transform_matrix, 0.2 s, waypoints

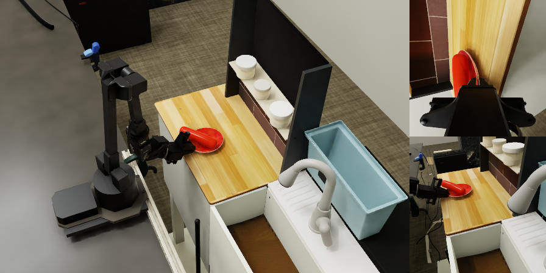R 222 65 16, 84 21 -50, -48 -11 -87, 5. Camera -106 -815 1030, 27 64 -72, 92 -39 0
matrix: 0.233 -0.482 0.844 0.222 -0.972 -0.111 0.205 0.065 -0.005 -0.869 -0.495 0.016; gripper: 0.005

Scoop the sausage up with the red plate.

matrix: 0.226 -0.493 0.840 0.220 -0.974 -0.106 0.200 0.062 -0.009 -0.864 -0.504 0.014; gripper: 0.000
